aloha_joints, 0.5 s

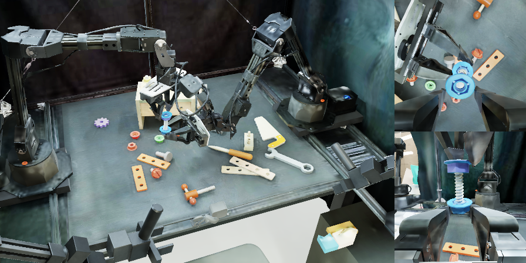R joints 8 32 31 1 -76 0, -88 85 152, -15 97 20, 99 15 -1, 24. L joints -13 9 -7 0 88 40, -80 83 218, 0 0 -100, -60 80 0, 33. Camera -948 278 831, 75 -26 -61, -32 -95 0
[-0.225, 0.154, -0.123, 0.002, 1.537, 0.697, 0.55, 0.145, 0.563, 0.543, 0.018, -1.333, 0.005, 0.41]

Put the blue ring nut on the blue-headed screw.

[-0.231, 0.143, -0.106, 0.008, 1.527, 1.924, 0.38, 0.144, 0.561, 0.542, 0.015, -1.331, 0.004, 0.24]
